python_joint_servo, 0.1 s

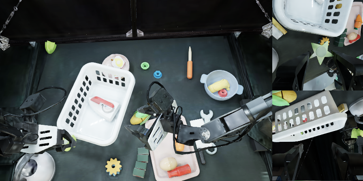R joints 16 4 31 -89 38 129, -12 15 173, 40 78 -47, -80 55 24, 60. L joints -32 -30 47 28 55 -136, -77 206 168, 14 -49 -86, -5 -87 48, 41. Camera -226 4 791, 44 0 -90, -4 -100 -2
right.servo_j([0.278, 0.070, 0.540, -1.552, 0.661, 2.257])
right.gripper.move(0.060)
left.servo_j([-0.566, -0.523, 0.824, 0.489, 0.960, -2.366])
left.gripper.move(0.041)

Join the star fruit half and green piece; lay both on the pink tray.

right.servo_j([0.246, 0.106, 0.532, -1.684, 0.636, 2.290])
left.servo_j([-0.440, -0.517, 0.818, 0.504, 0.893, -2.277])
left.gripper.move(0.031)
